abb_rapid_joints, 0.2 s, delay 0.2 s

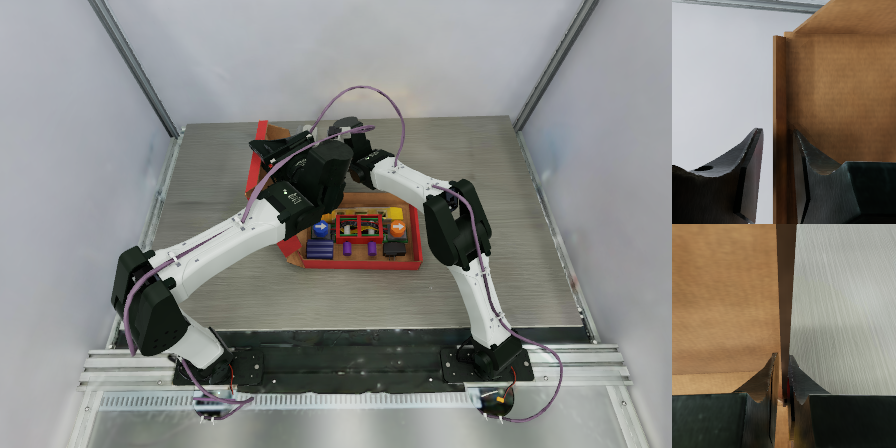R joints 33 134 109 -2 -48 -22, 446 135 133, 8 95 -30, 100 -8 1, 2. L joints -48 91 79 -11 -80 61, 358 174 339, 83 55 -9, -1 -14 -99, 24. Camera -112 24 853, 50 1 -87, -1 -100 -2
T_ROB_R: MoveAbsJ [33.4,134.3,109.3,-1.9,-48.3,-21.8], vmax, fine, tool0;
T_ROB_R: g_MoveTo 2.5;
T_ROB_L: MoveAbsJ [-48.2,90.8,78.6,-10.7,-79.8,61.1], vmax, fine, tool0;
T_ROB_L: g_MoveTo 24.0;

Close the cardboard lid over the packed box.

T_ROB_R: MoveAbsJ [33.5,134.2,109.0,-2.1,-48.2,-22.0], vmax, fine, tool0;
T_ROB_R: g_MoveTo 0.0;
T_ROB_L: MoveAbsJ [-53.5,91.8,80.3,-11.6,-77.6,58.9], vmax, fine, tool0;
T_ROB_L: g_MoveTo 24.3;
